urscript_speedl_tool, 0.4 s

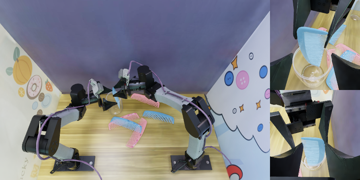R -100 737 471, -98 17 -1, -2 -3 100, 48. L -115 788 466, 93 9 35, 35 -1 -94, 85. Camera 951, 1 84 55, 100 -1 0

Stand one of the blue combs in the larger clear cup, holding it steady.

speedl(in_tool([-0.004, 0.002, 0.001, -0.01, -0.01, -0.01]), a=5) # right
rq_move(154) # right
speedl(in_tool([0.000, 0.001, 0.000, 0.00, 0.00, 0.00]), a=5) # left
rq_move(41) # left
